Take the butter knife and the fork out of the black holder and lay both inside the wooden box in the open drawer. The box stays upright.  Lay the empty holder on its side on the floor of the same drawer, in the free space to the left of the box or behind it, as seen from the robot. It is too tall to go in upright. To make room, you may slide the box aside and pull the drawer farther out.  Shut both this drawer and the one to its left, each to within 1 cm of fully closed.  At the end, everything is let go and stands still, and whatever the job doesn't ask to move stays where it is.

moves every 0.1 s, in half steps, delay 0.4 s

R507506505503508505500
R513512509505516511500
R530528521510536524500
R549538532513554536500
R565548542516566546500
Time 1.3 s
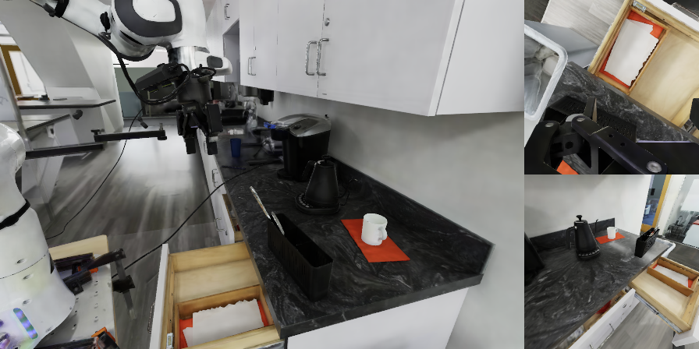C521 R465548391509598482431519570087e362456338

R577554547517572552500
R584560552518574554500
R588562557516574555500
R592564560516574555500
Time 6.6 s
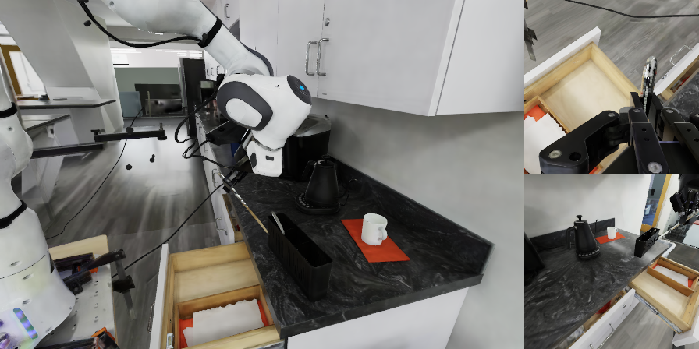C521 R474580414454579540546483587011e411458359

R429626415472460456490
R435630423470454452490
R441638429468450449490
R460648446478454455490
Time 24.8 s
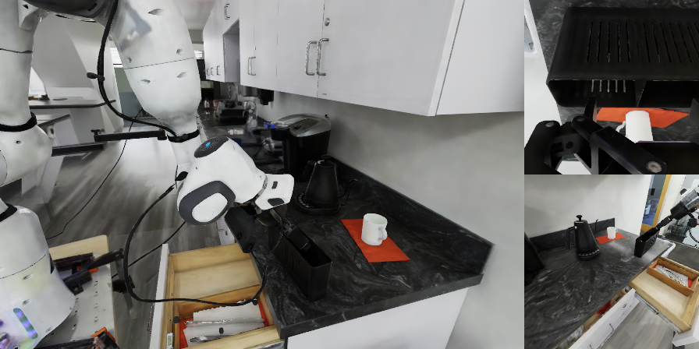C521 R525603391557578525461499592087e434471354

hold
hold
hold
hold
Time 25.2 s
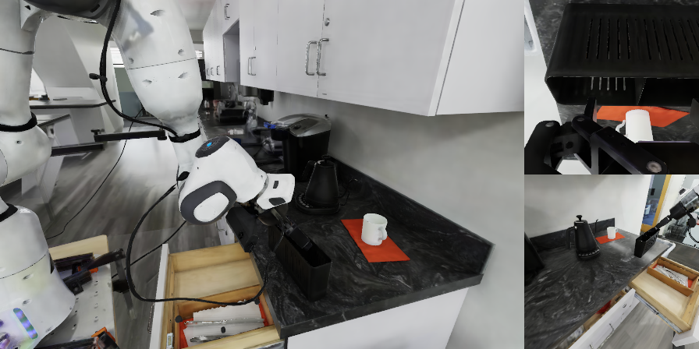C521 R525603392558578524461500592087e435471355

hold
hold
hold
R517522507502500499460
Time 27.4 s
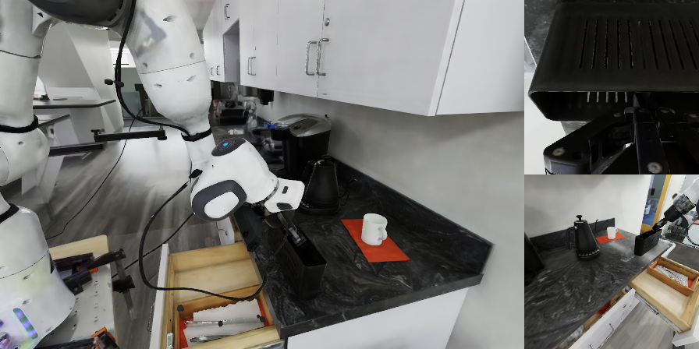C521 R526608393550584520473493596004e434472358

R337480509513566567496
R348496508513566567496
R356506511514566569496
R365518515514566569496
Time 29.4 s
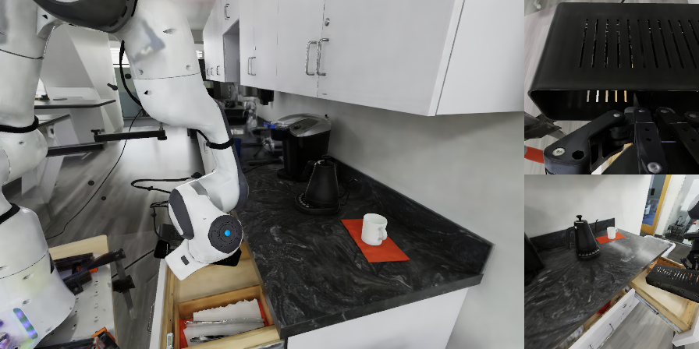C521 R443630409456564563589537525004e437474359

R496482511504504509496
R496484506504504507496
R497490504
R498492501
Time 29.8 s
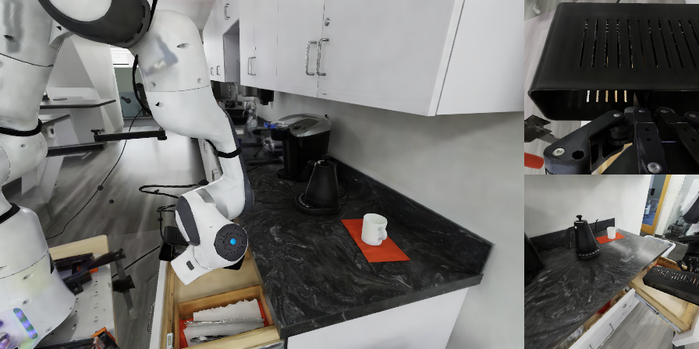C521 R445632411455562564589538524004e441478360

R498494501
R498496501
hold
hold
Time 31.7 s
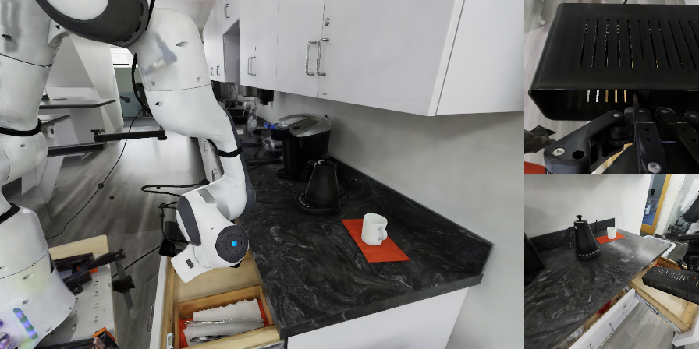C521 R445630412455559566588541523004e442479359

R548592525504500476496
R534590523501498462496
R520592519499498452496
R507594514497496448496
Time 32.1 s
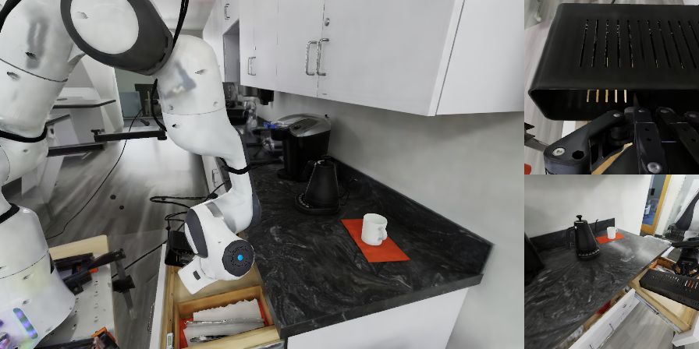C521 R449641413455560567589540524004e449487360

R498594510495496449496
R495584503496496460496
R496576500498496470496
R501560497499498480496
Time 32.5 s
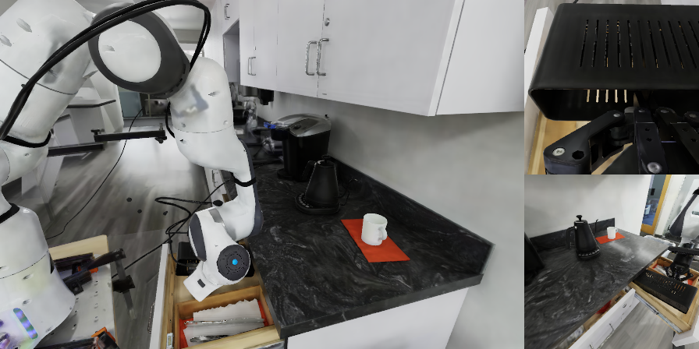C521 R454651417467567567595522524004e453493361

R503546496499500489496
R503536496497500495496
R501530497
R499528498
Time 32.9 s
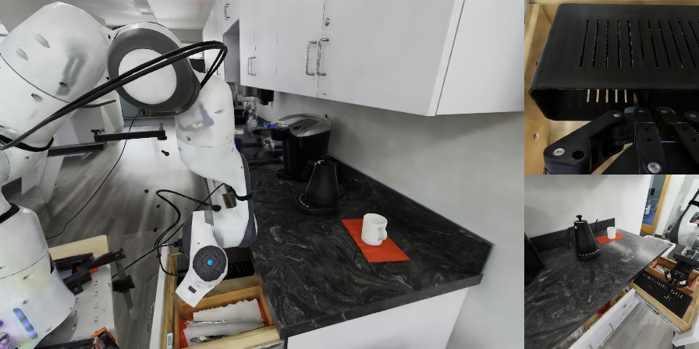C521 R453659418480572566597504526004e455498362

R497526499
R495524498
R497518499
R499512498
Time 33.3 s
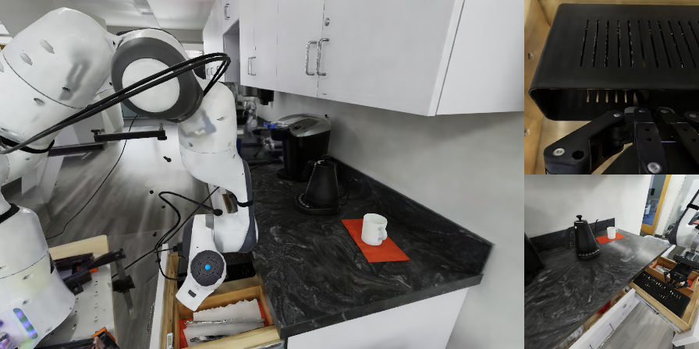C521 R454661418482573566597501526004e457501362

R502504499
hold
hold
hold
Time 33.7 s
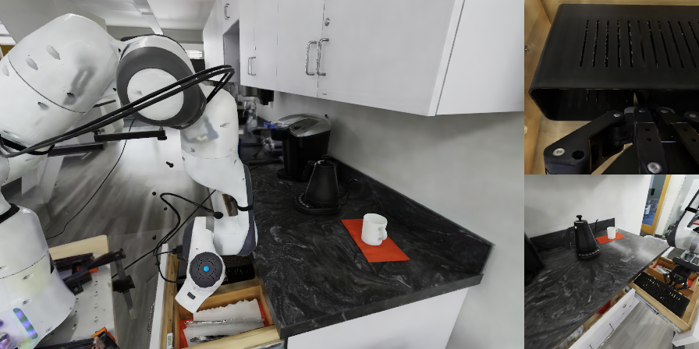C521 R454664418482574565597501526004e458503362

R505482484500500500540
R509464469500500500540
R508436449498496496540
R504408431497490495540
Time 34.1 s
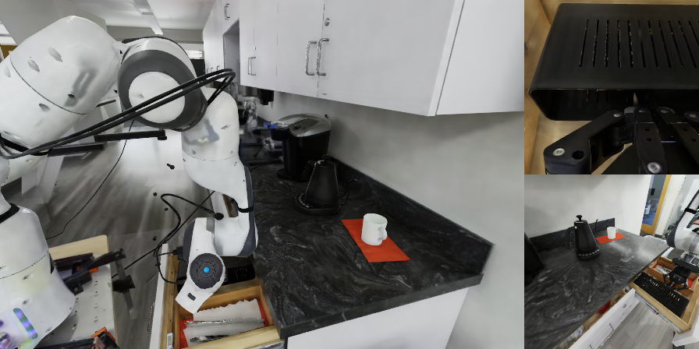C521 R454664418482574565597500526004e458504362

R471402454491472487540
R440404483485456478540
R405412515478438469540
R384418537473424462533
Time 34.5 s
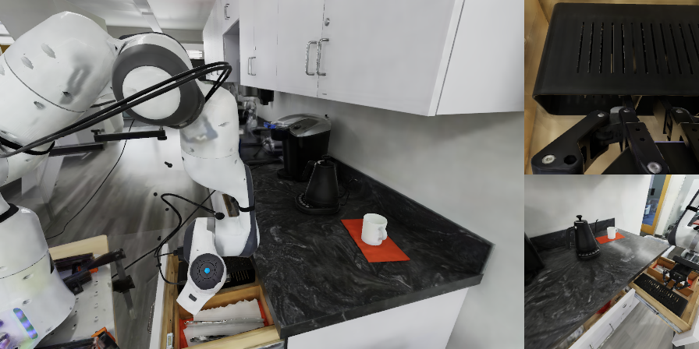C521 R456662415484574565597499526030e457501360

R379424544470420457523
R383426542469418455513
R388434539470420452500
R394444539472420452500
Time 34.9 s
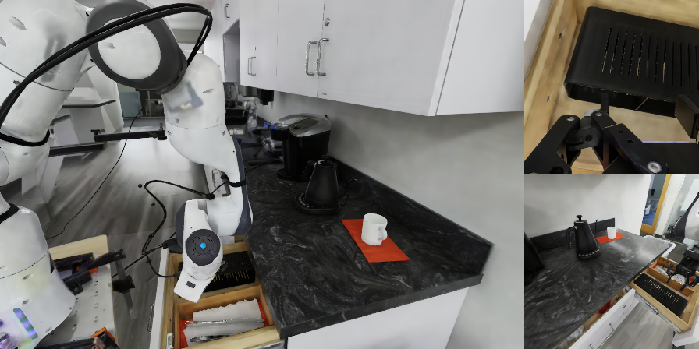C521 R451652413481580557589489545069e449489363

R400464540475422454500
R432478529483442466500
R445494534484448468500
R475500526489462474500
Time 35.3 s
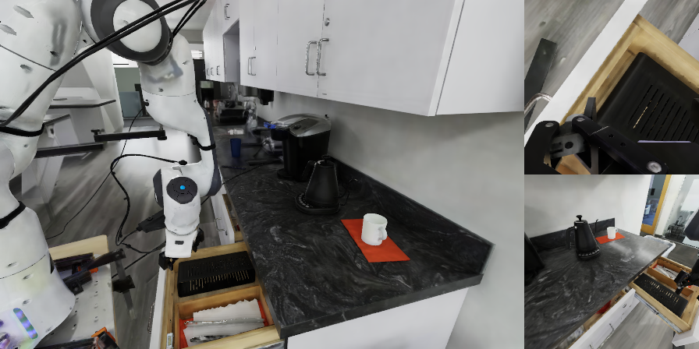C521 R433643422481592535560482578087e435480379

R470510535488456470500
R476510532489462474500
R458520545485454469500
R465520537488462475500
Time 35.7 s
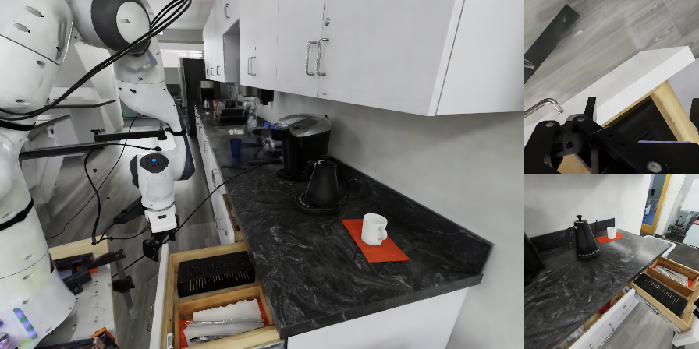C521 R418641427488597520529484594087e418477395

R450530549483454470500
R441536558481444465500
R462558554481450467500
R480580550486460471500
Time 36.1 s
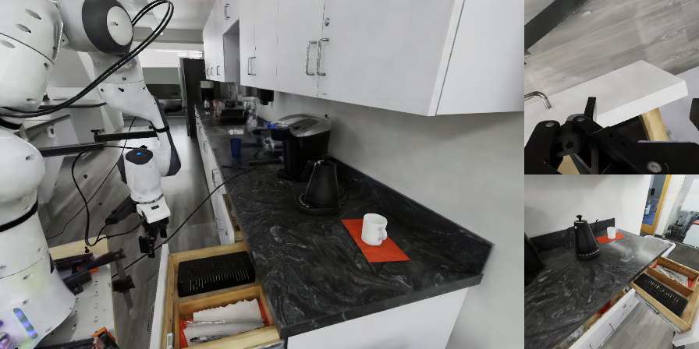C521 R411642432497599513507487599087e402478405

R529584537492476479500
R572580529495490485500
R592554528498498487500
R593530530502500490500
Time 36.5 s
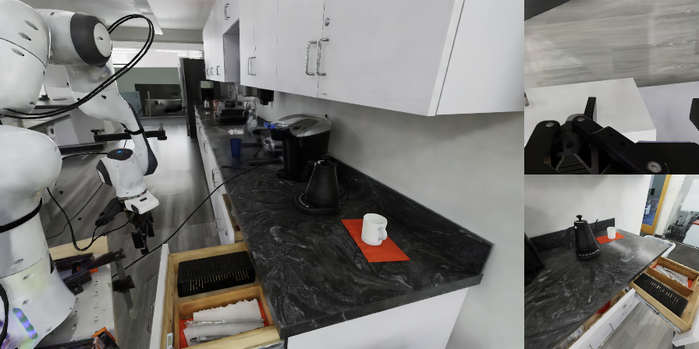C521 R400646440508599506481496598087e384485414

R591512535505500491500
R588502539506498490500
R611500545506496486500
R639500552507496483500
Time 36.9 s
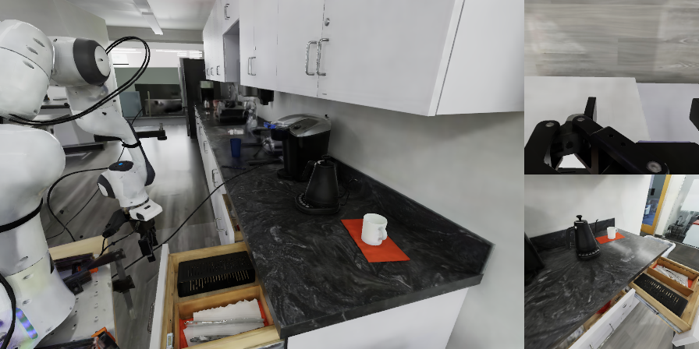C521 R405656442515599503475501597087e377496421

R660502557508496476500
R670502561511496472500
R673504562512496465500
R668508560512494456500
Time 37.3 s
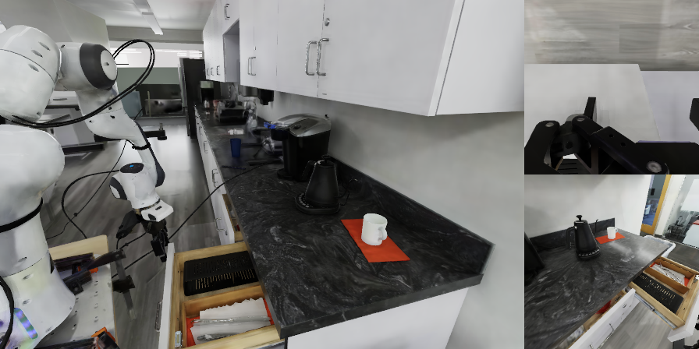C521 R415657444519598503476501597087e380499423

R653510556511494454500
R637512553508494454500
R614512551507494461500
R599510547508494467500
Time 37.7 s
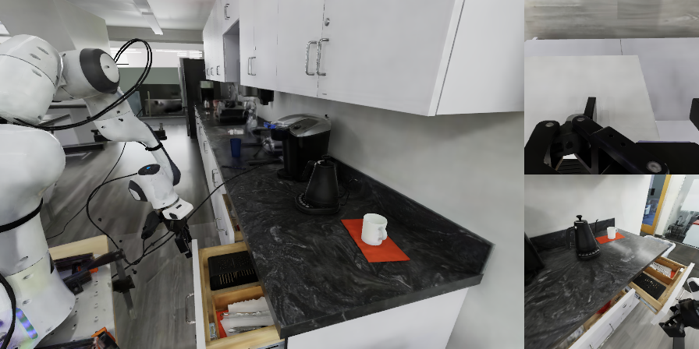C521 R437657450530595508476499597087e379506425

R592506546508494471500
R587500546509496473500
R586496549509496478500
R584494548508494480500
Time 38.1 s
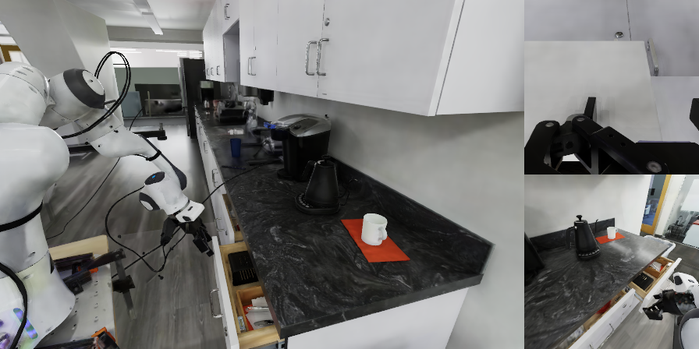C521 R455659454547587511476501597087e366521428

R584492548508494485500
R582490549506494490500
R579490548506494495500
R581490547505496497500
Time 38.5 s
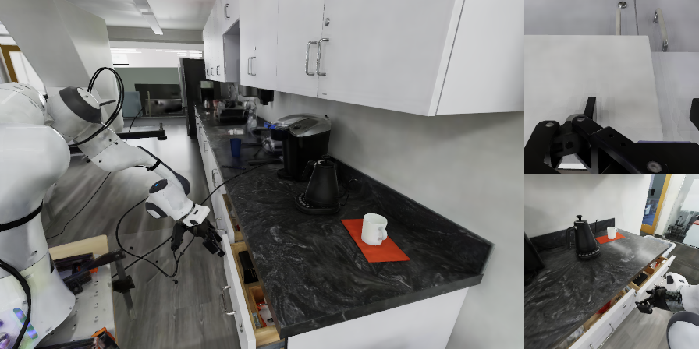C521 R465661456557581512476502597087e362533428

R583486546505496497500
R583486546505496497500
R567486541505496497500
R550486538504496498500
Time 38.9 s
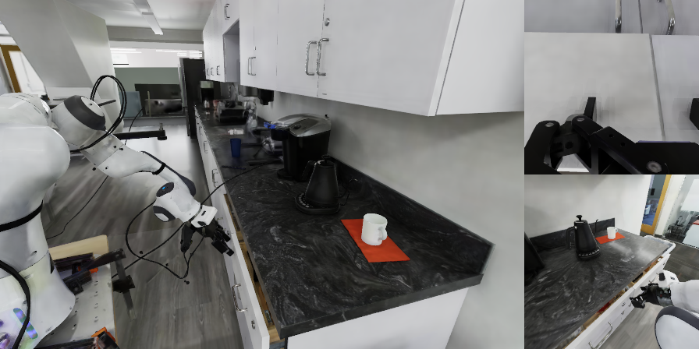C521 R473661459560579513476502597087e364539428

R534484532503494496500
R524484531503494496500
R519484529503494496500e504502500
R519484529503494496500e504502500
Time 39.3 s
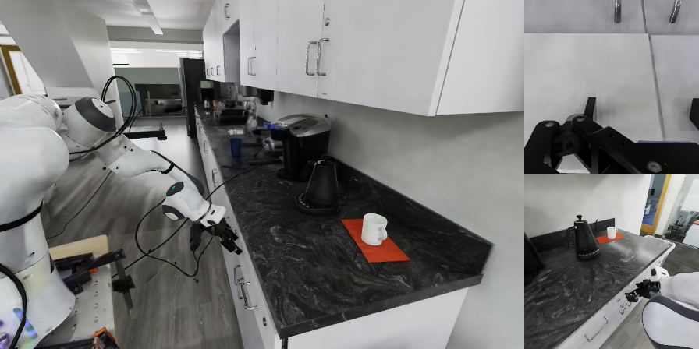C521 R480662461560579514476501597087e370540430

R518484527503494496500
R518484527
R517484525
R518486522
R516486519
R514488515
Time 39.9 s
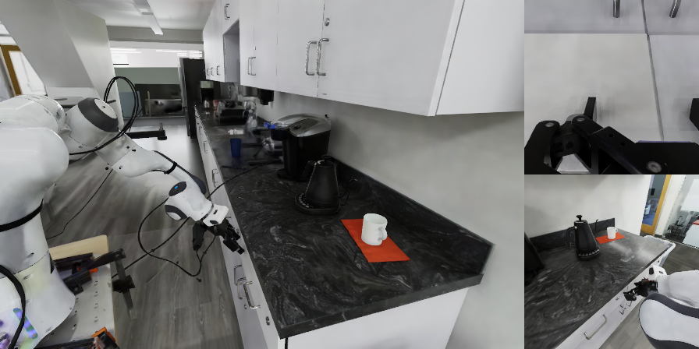C521 R481662462560579514476501597087e372540430

R511490513
R510490511
R510490511
R510490511
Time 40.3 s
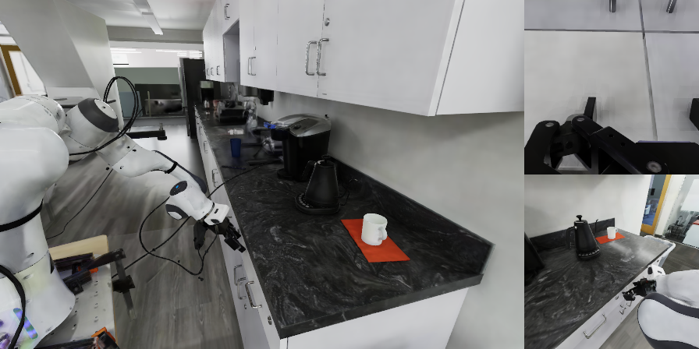C521 R482661463560578515474501597087e372540430

R510490511
R510490511
R510490511
R510490511
R510490511
R510490511
R495482507
R479472503
R444452490
R500500500
R500500500
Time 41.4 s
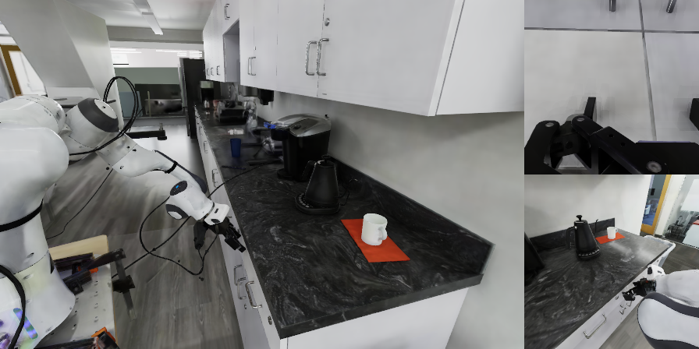C521 R482661463560578516474501596087e372540430

R503514492
R502514490
R502514490
R497514488
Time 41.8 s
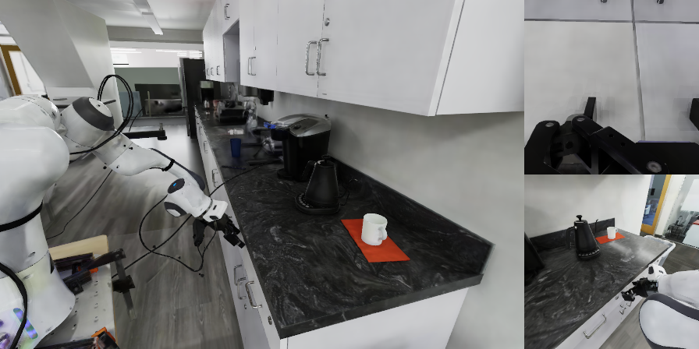C521 R482658466562576518473500596087e369540429

R488514486
R473510482
R458508478
R440500474
R427494469
R422490463
R430492461
R425482457497502504500
